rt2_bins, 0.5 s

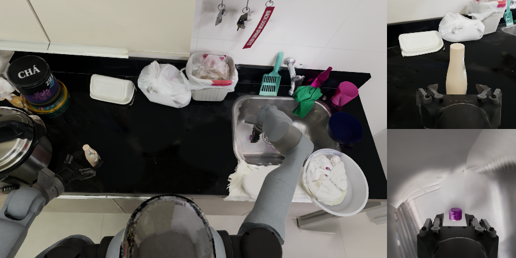R 567 -476 19, 9 -7 -99, 95 -30 11, 47. L 378 283 283, 71 -48 -51, -56 -83 -1, 86. Camera -7 3 1296, 44 -11 -89, -6 -99 10

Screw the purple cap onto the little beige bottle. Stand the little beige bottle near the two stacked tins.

0 128 128 128 128 128 128 255 128 128 128 128 127 128 171
